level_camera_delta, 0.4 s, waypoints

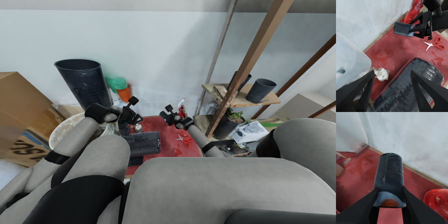R -5 577 492, -53 57 63, 77 0 64, 33. L -189 452 392, 43 76 49, 77 -2 -64, 70. Base. Camera 690, 0 72 69, 100 -1 0

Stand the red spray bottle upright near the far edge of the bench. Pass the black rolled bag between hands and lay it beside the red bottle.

R502543521500511500494 L494525500492487504508 B500500500
